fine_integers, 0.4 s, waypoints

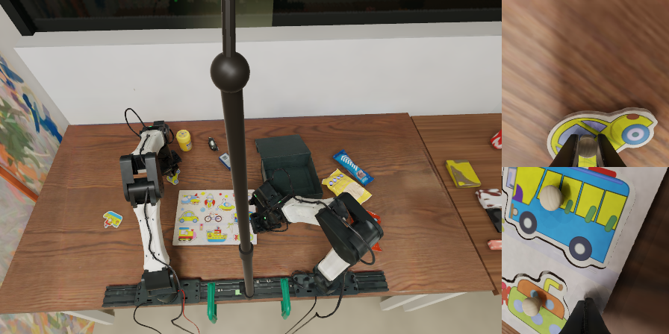R 206 -37 20, 10 42 -90, 29 -88 -38, 0. L 453 289 18, -1 0 -100, 60 -80 0, 12. Camera -199 1 997, 56 -3 -82, -5 -100 0
20578,-3688,1988,-26944,-3729,-2172,0,45297,28940,1796,29824,9840,-121,1158

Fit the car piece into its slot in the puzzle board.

19867,-4376,1301,-27159,-3751,-1916,0,45452,28868,5464,30456,7478,493,0
